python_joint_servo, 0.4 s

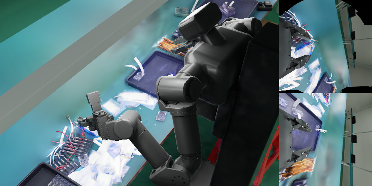R joints 26 -16 -31 -153 -6 67 48, 373 -293 143, 74 37 -57, 43 -90 -3, 72. L joints 24 17 30 -150 -4 64 -54, 372 328 130, 75 -30 -59, -40 -92 -4, 72. Camera -427 951 1253, 45 -55 -70, -77 -64 0
right.servo_j([0.453, -0.279, -0.537, -2.679, -0.109, 1.163, 0.834])
right.gripper.move(0.072)
left.servo_j([0.421, 0.294, 0.517, -2.609, -0.079, 1.115, -0.937])
left.gripper.move(0.072)

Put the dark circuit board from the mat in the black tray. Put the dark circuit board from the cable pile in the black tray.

right.servo_j([0.442, -0.472, -0.478, -2.593, -0.198, 1.007, 0.961])
right.gripper.move(0.056)
left.servo_j([0.484, 0.471, 0.519, -2.492, -0.023, 0.880, -1.057])
left.gripper.move(0.056)
